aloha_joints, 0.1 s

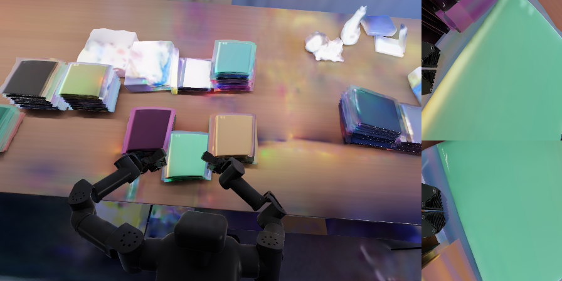R joints -39 -20 52 -100 4 67 41, 496 2 32, 29 41 -86, 92 -37 13, 0. L joints -65 65 -89 -98 50 28 -14, 505 268 29, 43 -38 -82, -80 -58 -15, 0. Camera 17 -22 1331, 45 2 -89, 7 -100 1
[-1.127, 1.142, -1.553, -1.706, 0.873, 0.490, -0.248, 0.00, -0.672, -0.348, 0.912, -1.739, 0.078, 1.171, 0.724, 0.00]

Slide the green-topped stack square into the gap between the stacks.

[-1.137, 1.127, -1.546, -1.694, 0.872, 0.484, -0.259, 0.00, -0.683, -0.340, 0.911, -1.724, 0.072, 1.154, 0.731, 0.00]
